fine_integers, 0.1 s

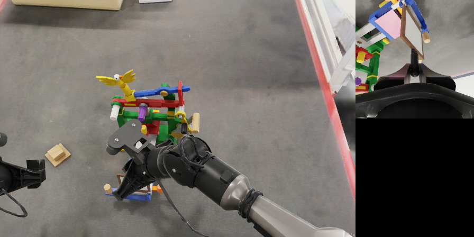R 293 84 197, 25 52 -82, -83 55 10, 13. L 278 311 234, 66 3 -75, -3 100 1, 86. Camera 22 -23 795, 56 0 -83, 1 -100 0
29290,8362,19692,-11990,23152,4997,1335,27789,31130,23389,-356,24172,250,8554

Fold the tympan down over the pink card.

29377,8464,19784,-11953,23090,4952,1098,27787,31133,23386,-339,24166,256,8573
